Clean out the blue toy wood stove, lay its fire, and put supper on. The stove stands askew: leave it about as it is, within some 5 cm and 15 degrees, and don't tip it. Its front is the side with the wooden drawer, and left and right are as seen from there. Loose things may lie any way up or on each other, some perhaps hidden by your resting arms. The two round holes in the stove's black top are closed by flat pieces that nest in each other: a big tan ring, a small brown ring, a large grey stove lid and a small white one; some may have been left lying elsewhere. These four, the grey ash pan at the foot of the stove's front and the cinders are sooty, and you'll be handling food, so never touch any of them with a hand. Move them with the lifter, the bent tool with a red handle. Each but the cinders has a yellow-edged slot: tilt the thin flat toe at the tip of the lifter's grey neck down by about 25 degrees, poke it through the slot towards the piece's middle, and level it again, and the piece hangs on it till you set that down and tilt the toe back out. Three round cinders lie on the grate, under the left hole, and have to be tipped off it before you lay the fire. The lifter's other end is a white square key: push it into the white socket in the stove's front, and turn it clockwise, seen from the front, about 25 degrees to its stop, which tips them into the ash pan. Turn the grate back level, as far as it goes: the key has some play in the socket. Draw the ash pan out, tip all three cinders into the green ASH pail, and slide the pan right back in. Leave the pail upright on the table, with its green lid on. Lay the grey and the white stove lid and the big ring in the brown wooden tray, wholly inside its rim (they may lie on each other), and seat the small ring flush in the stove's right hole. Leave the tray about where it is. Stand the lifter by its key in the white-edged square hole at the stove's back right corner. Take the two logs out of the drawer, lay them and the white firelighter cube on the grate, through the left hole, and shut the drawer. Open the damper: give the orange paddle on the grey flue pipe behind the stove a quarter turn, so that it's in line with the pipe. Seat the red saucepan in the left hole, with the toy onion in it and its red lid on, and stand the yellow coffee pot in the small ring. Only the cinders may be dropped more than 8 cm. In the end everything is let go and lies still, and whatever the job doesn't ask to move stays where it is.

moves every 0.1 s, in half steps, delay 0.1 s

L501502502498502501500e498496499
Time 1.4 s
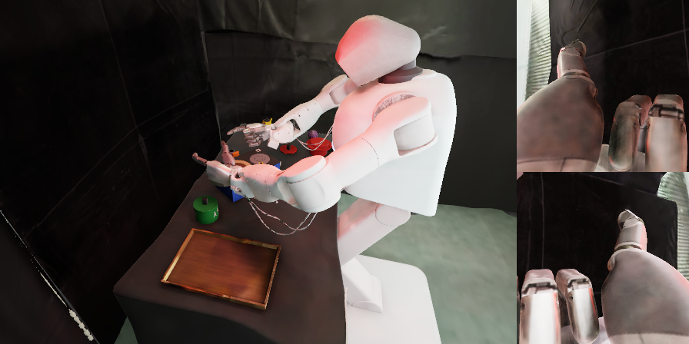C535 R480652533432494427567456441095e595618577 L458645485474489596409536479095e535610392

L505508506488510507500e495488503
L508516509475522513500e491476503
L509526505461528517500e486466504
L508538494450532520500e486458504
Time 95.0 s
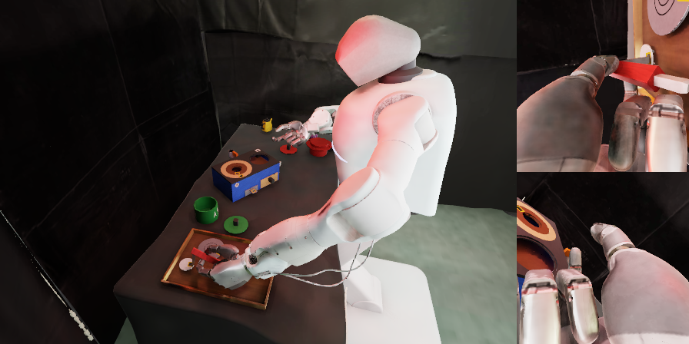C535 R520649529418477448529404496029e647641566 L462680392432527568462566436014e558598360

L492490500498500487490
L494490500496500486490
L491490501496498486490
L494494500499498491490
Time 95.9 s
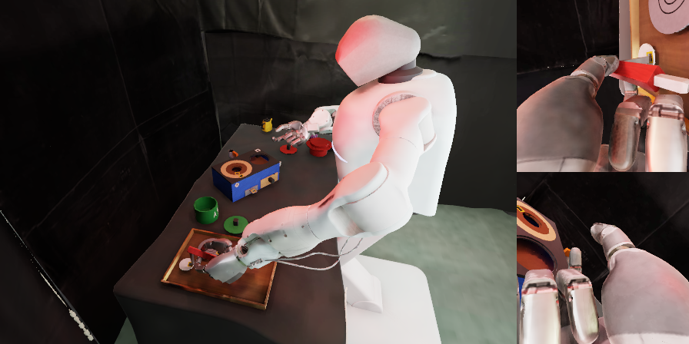C535 R520649529418477448529404496029e647641566 L460678392437539567472569433014e558595359

L491492501496500486490
L491492501497500489490
L491492501497500489490
L493494502498500487490
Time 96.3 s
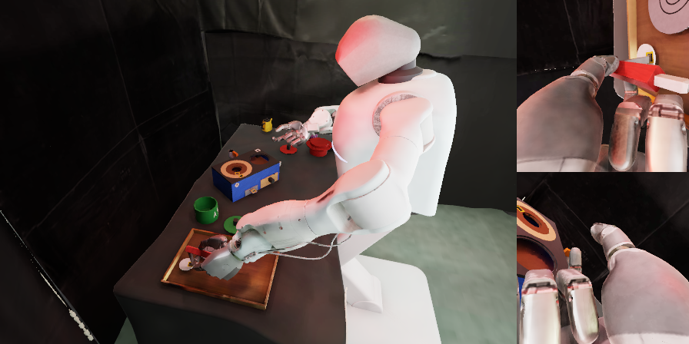C535 R520649529418477448529404496029e647641566 L459676392441546566478570432014e557593359

L493494504498500487490
L491494503498500487490
L493492502497500491490
L498492501498500493490
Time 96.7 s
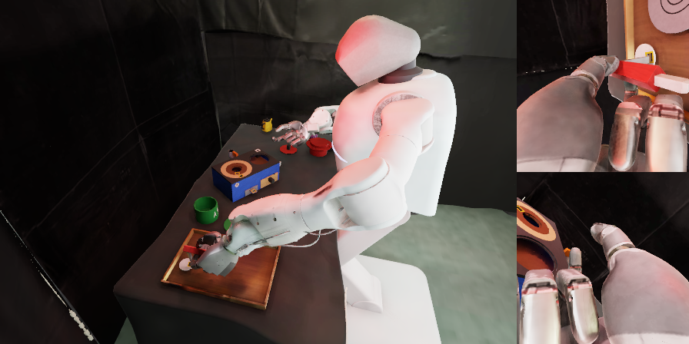C535 R520649529418477448529404496029e647641566 L457675393446553565485570430014e556592360

L498494501500500494490
L498494501497500495490
L502490501498500499490
L506486500
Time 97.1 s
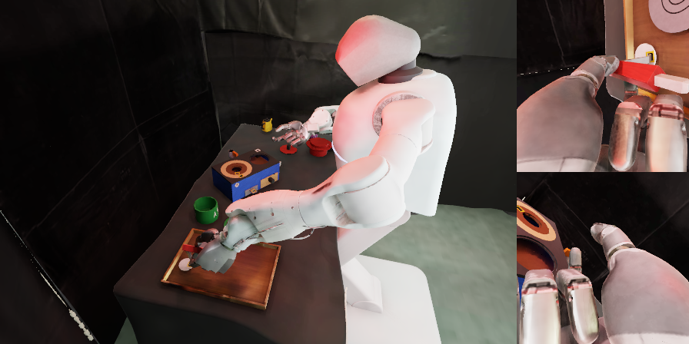C535 R520649529418477448529404496029e647641566 L457674393448556564488570429014e556591360

L507486498501500504490
L505486497503500505490
L506486495503500505490
L507486498501500504490
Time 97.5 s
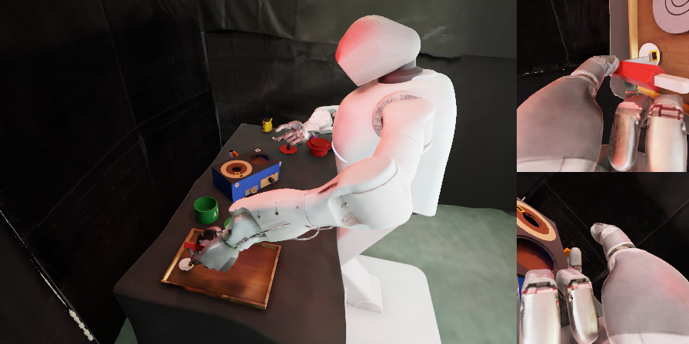C535 R520649529418477448529404496029e647641566 L458671392447554565486570430014e558590358

L504492499
hold
hold
hold
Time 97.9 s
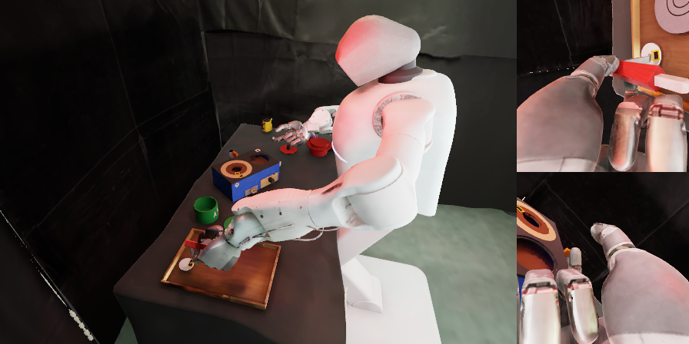C535 R520649529418477448529404496029e647641566 L459669392446554565485570430014e559590358

L493492536504510501490e490502505
L487470630510536501490e466502523
L496444727513566500490e438500544
L520424772509586499490e426494559
L547418757502588501490e428488566
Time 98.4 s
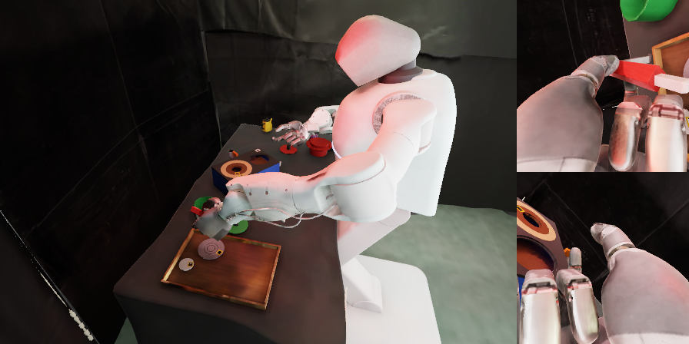C535 R520649529418477448529404496029e647641566 L459661427474549583462574445014e551590364

L560430700497574503490e442484560
L546458617495546503490e465486539
L519484541498518501490e487494517
L502498507
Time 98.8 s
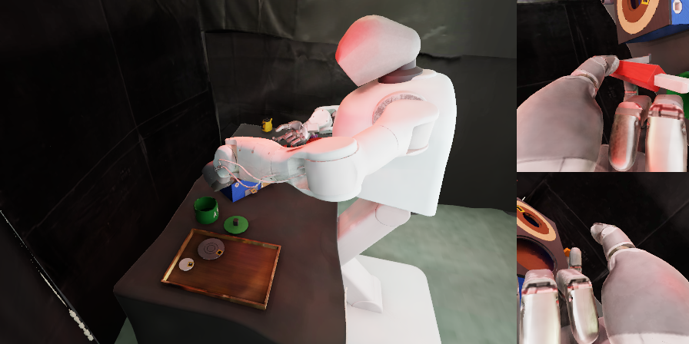C535 R520649529418477448529404496029e647641566 L468649462512550586441573466014e540587374

hold
hold
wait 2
L526506546496520501490e483498522
L576516621489558503490e454496568
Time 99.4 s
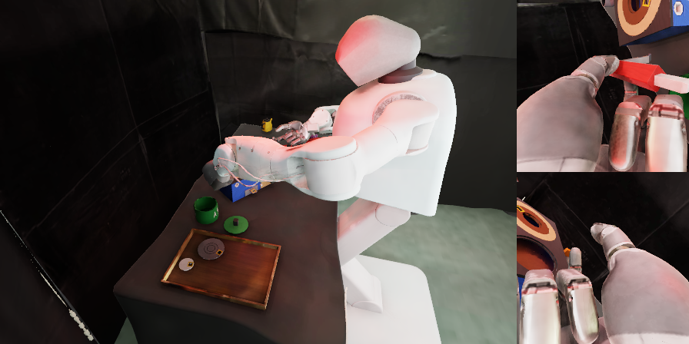C535 R520649529418477448529404496029e647641566 L468648463513550586440573467014e540587375

L586516629486564504490e453494578
L542506561493530502490e478496539
L507500511
hold
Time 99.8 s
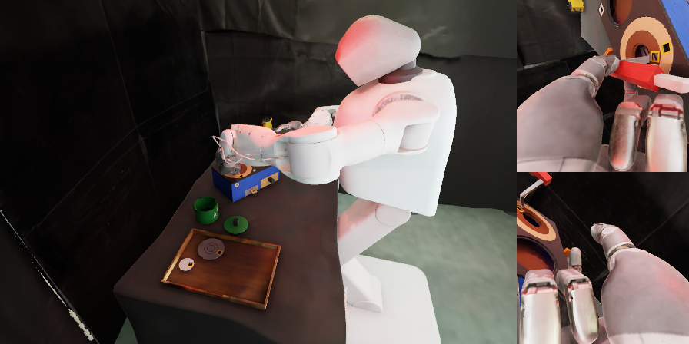C535 R520649529418477448529404496029e647641566 L482651483540556572430570484014e533586386

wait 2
L499504498
L499510498499502502490
L500512500
L500510500e495484511
L500508500e494478513
